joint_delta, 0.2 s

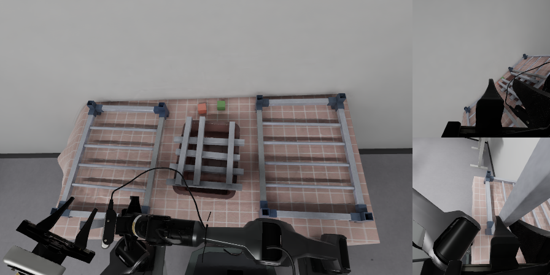R joints 84 132 -127 -10 43 -4, 87 323 200, 18 72 -68, 98 -5 20, 20. L joints -35 13 -66 14 60 26, 82 298 459, 90 -44 -4, -39 -74 -55, 44. Camera 5 -2 941, 42 9 -90, 0 -100 -9

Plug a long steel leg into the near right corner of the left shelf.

R481470598551411483480 L500500500500500500499
